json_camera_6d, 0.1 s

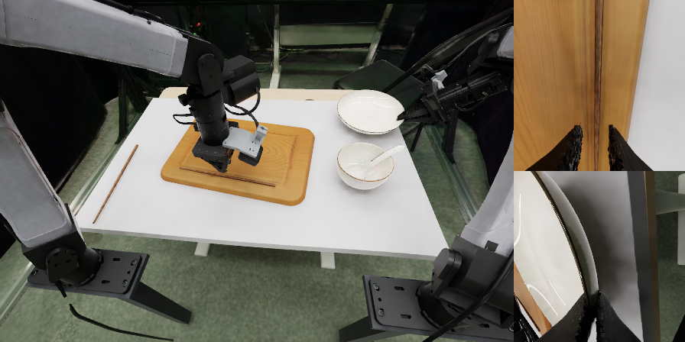R 395 -145 636, -61 27 75, 70 62 35, 7. L -77 -14 540, 6 63 78, -26 76 -60, 22. Camera 465, -6 -63 -78
{"right": {"position": [0.395, -0.145, 0.636], "rotation": [0.366, -0.741, 0.563, 0.704, 0.616, 0.353], "gripper": 0.007}, "left": {"position": [-0.077, -0.014, 0.540], "rotation": [0.965, 0.163, -0.207, -0.256, 0.761, -0.596], "gripper": 0.022}}

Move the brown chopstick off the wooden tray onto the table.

{"right": {"position": [0.395, -0.143, 0.635], "rotation": [0.370, -0.730, 0.574, 0.698, 0.626, 0.347], "gripper": 0.000}, "left": {"position": [-0.079, -0.013, 0.539], "rotation": [0.965, 0.168, -0.201, -0.257, 0.754, -0.605], "gripper": 0.022}}
